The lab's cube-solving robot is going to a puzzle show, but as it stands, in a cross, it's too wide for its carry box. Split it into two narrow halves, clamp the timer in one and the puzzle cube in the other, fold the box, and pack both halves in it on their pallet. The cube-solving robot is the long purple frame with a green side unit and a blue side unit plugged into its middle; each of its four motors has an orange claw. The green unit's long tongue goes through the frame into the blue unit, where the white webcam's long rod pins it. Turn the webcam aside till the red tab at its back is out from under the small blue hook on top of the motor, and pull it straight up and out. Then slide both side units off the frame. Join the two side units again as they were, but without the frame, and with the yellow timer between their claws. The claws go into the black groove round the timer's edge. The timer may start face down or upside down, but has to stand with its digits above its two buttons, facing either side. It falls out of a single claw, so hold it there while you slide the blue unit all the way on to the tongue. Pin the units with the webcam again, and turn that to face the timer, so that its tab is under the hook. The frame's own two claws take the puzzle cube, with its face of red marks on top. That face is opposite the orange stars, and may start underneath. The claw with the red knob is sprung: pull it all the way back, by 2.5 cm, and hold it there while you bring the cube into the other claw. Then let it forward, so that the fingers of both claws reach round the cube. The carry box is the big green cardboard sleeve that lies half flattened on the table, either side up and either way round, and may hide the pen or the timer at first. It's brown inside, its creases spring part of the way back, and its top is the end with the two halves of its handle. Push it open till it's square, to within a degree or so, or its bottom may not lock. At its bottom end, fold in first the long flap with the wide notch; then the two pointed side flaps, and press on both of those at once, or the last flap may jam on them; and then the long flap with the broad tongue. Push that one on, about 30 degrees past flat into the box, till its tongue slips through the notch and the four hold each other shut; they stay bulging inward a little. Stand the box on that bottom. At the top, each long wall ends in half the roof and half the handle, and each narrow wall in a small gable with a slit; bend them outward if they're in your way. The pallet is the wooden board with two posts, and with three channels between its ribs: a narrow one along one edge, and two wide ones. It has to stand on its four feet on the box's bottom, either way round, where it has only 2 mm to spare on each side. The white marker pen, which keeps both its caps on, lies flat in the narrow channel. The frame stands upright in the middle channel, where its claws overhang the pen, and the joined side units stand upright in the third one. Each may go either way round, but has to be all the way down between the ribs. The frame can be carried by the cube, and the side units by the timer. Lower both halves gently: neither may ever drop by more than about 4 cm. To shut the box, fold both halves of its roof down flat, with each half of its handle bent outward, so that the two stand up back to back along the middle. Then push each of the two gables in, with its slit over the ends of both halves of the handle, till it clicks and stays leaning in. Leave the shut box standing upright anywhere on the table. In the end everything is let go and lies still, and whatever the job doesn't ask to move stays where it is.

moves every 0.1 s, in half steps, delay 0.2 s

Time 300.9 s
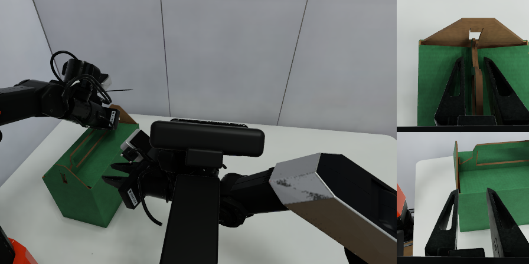C539 R459599340409519536537501593034 L443607394517573567597500476019

R573494503502500500527 L505438511514500496500
R567494506500502500516 L506444513514502496500
R539494503 L510456537512502497494
R512496503 L515466561512500497494
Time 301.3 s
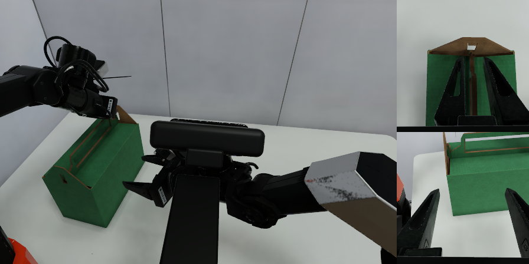C539 R472598340409519536537501593068 L444598395518569570597499476019

L519492574506500499490
L519516572498500500492
L509528543498500500494
L502530516502500500495
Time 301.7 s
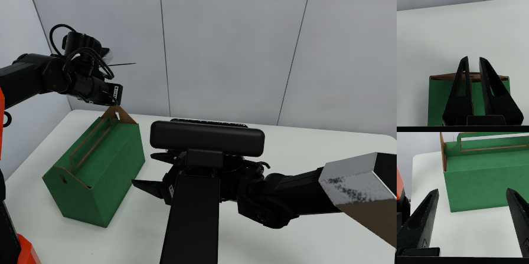C539 R475597340409519537538501593070 L447595404518567572597499476008

L494512487500500500500
L493490473498500500500
L492482471498500500500
L495482474496502500500
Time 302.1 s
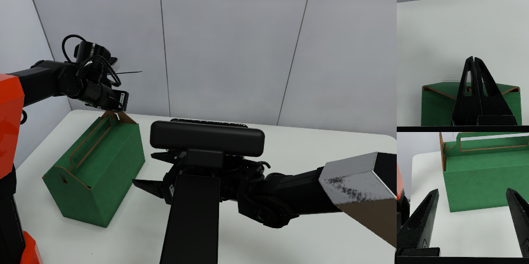C539 R475597341409518537538501593070 L447603406517571568597499476000

L495484478496502502504
L496486484496500500500
L496490486498500500500
L497490488500500500500
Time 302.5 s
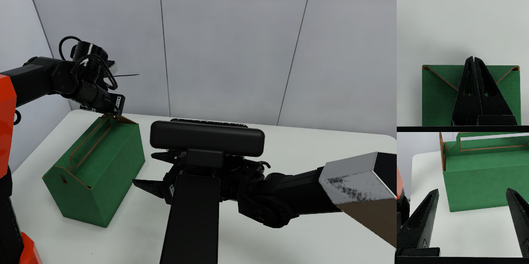C539 R475597341409519537538501593070 L445603400516576563597499476000

L499488492
L502484500
L503480510508500499500
L504476518512500497500
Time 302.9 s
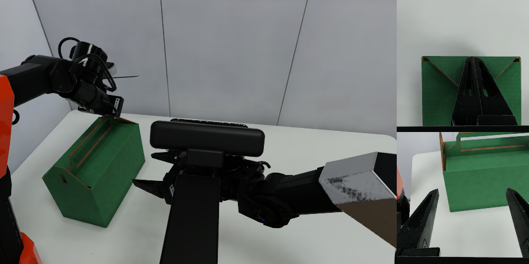C539 R475597341409519537538501593070 L445604398516578560597499476000

L505474522514500496500
L505474524514500496500
L503450506514500496516
L499426490516502496516
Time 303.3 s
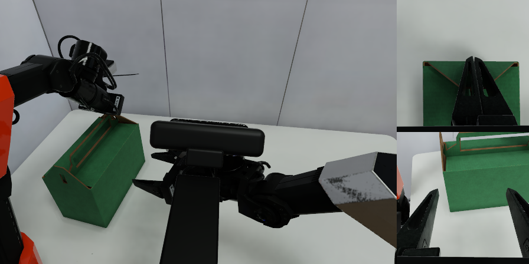C539 R475597341409519537538501593070 L445602400516576563597499476000

L496412482516502496511
L497430488516500496500
L496448482514500496540
L495460474510500499540
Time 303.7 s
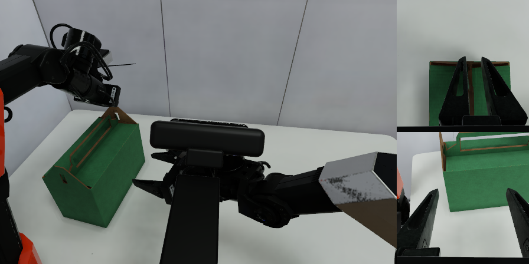C539 R475597341409519537538501593070 L445593398517573566597499476015

L492460471510500499540
L495458474512500497521
L495464478510502497509
L498470484508502499500
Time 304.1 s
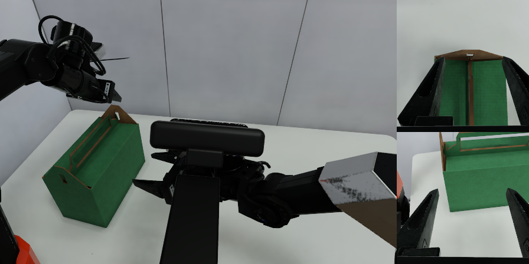C539 R475597341409519537538501593070 L444589394517571569597500476063

L496472486508500499500
L499472488508500497500
L499470488510500497500
L499472488510500499500
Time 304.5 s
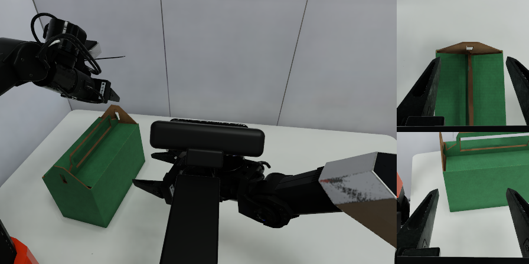C539 R475597341409519537538501593070 L443586391517570569597499476068

L499474490508500499500
L501478494506502497500
L502482500506502497500
L500482502508500497500
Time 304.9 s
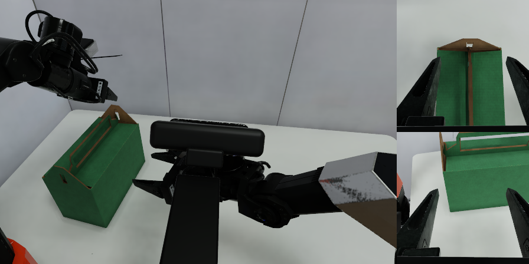C539 R475597341409519537538501593070 L442585389517570570597500476068

L500482502508500499500
L502482502508500499500
L502482502508500497500
L500482502508500497500
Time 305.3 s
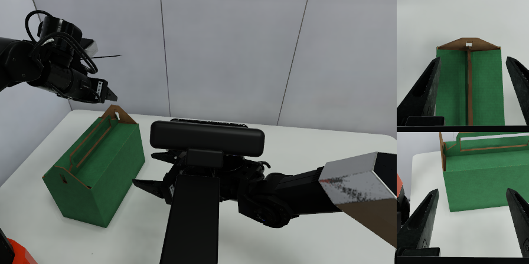C539 R475597341409519537538501593070 L442585389518569570597500476068

L500482500506500499500
L500482500506500499500
L500482502506500499500
L502482502508502497500
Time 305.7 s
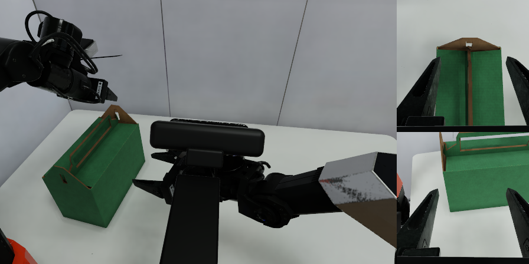C539 R475597341409519537538501593070 L442585389517570570597500476068

L502482502508502497500
L500484502508500499500
L500484502506500499500
L500482502506500497500
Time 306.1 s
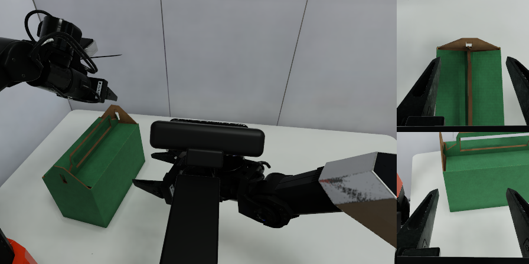C539 R475597341409519537538501593070 L442585389518569570597500476068

L500482502506500497500
L500482502508500499500
L502484502508500499500
L502484502506502499500
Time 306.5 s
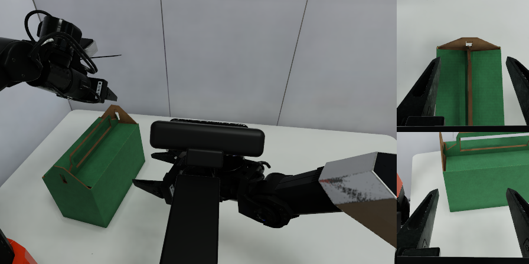C539 R475597341409519537538501593070 L442585389518569570597500476068

L500484502506502499500
L500484502506500497500
L500484502508500497500
L502484502506500499500
